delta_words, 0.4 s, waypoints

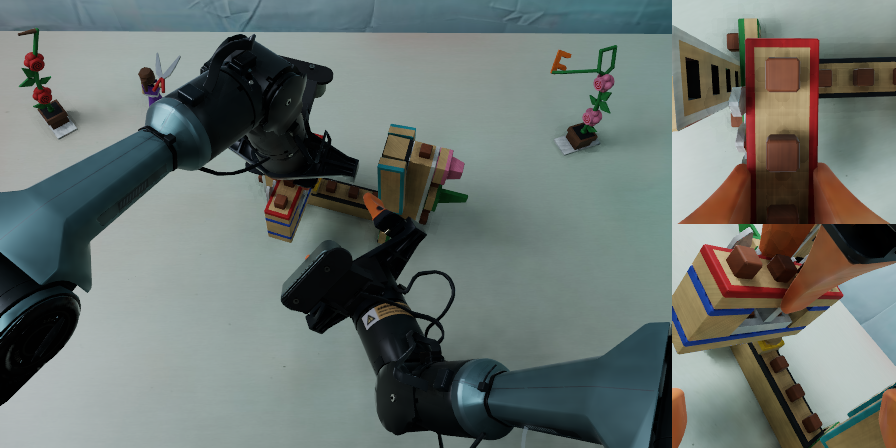R 23 588 306, -27 37 89, 66 -61 45, 97. L -38 577 385, 9 97 23, 95 -1 -30, 31. Camera 706, 2 88 48, 100 -2 0

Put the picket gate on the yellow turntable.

R open 1 L down 6 tipaway 0 close 31
